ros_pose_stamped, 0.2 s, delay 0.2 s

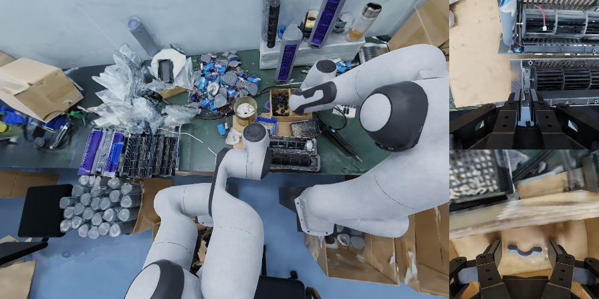R 502 -206 29, 1 6 -100, -98 21 0, 55. L 206 9 122, -3 -7 -100, -8 -99 7, 10. Camera 47 31 939, 22 18 -96, 4 -98 -17
right_pose: {position: {x: 0.5024, y: -0.2059, z: 0.0288}, orientation: {x: -0.630, y: 0.776, z: 0.020, w: 0.025}}
right_gripper: {position: 0.0545}
left_pose: {position: {x: 0.2058, y: 0.0087, z: 0.1224}, orientation: {x: 0.999, y: -0.039, z: -0.014, w: 0.036}}
left_gripper: {position: 0.0104}

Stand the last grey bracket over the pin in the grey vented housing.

right_pose: {position: {x: 0.5020, y: -0.2039, z: 0.0306}, orientation: {x: -0.599, y: 0.801, z: 0.001, w: 0.000}}
right_gripper: {position: 0.0544}
left_pose: {position: {x: 0.2058, y: 0.0088, z: 0.1225}, orientation: {x: 0.999, y: -0.038, z: -0.014, w: 0.036}}
left_gripper: {position: 0.0105}
